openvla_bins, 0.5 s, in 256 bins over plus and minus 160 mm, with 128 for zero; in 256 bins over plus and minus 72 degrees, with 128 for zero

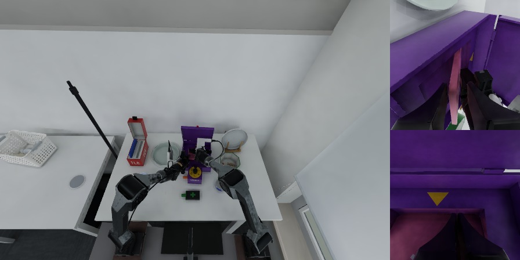R 35 138 1077, 2 -2 100, 100 6 -2, 0. L -43 178 990, 38 -20 90, 4 -97 -23, 23. Camera 934, 2 -66 -75

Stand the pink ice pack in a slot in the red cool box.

128 128 128 128 128 128 0 130 127 131 128 128 128 70
